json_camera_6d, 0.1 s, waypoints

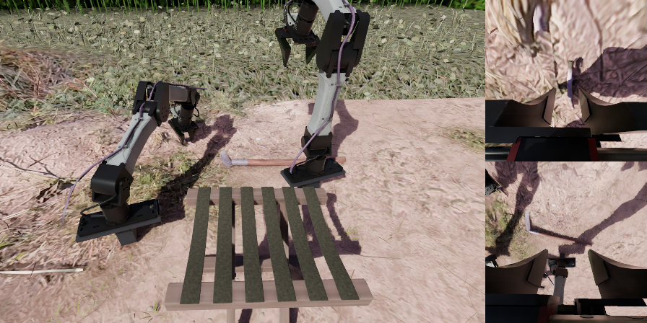R 194 -368 894, -14 47 87, 95 -19 25, 87. L -272 -106 1178, -33 55 77, 70 -41 59, 51. Camera 623, 0 -81 -59
{"right": {"position": [0.194, -0.368, 0.894], "rotation": [-0.285, -0.863, 0.417, 0.948, -0.190, 0.254], "gripper": 0.087}, "left": {"position": [-0.272, -0.106, 1.178], "rotation": [-0.634, -0.732, 0.248, 0.700, -0.407, 0.587], "gripper": 0.051}}

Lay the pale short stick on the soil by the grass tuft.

{"right": {"position": [0.194, -0.368, 0.894], "rotation": [-0.285, -0.863, 0.417, 0.948, -0.190, 0.254], "gripper": 0.087}, "left": {"position": [-0.272, -0.093, 1.183], "rotation": [-0.633, -0.722, 0.278, 0.706, -0.393, 0.589], "gripper": 0.042}}
